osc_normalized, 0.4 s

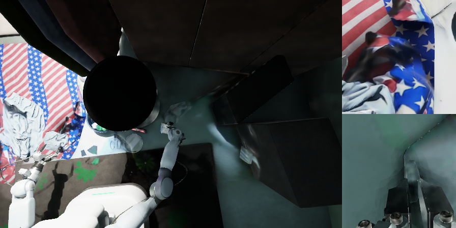R 493 -502 16, 31 16 -94, 89 -41 22, 9. L 421 335 230, 79 -20 -58, -24 -97 1, 101. Camera 458 -531 1363, 9 -1 -100, -10 -99 0

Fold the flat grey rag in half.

[-0.039, 0.016, 0.250, 0.210, -0.192, -0.075, 1.00, 0.000, 0.000, 0.000, 0.000, 0.000, 0.000, -1.00]
